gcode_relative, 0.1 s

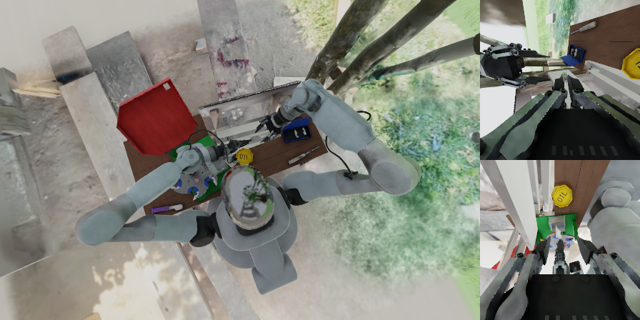R 272 -160 719, -5 55 -83, -100 -8 1, 50. L 274 -112 696, 7 -90 -42, -4 42 -91, 9. Camera 51 23 1626, 17 -7 -98, -37 -93 0

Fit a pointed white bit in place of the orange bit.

T1 G91 G1 X-0.5 Y-1.0 Z1.1 A0.0 B0.0 C0.0 S50.2
T2 G91 G1 X0.0 Y0.0 Z0.0 A0.0 B0.0 C0.0 S0.0
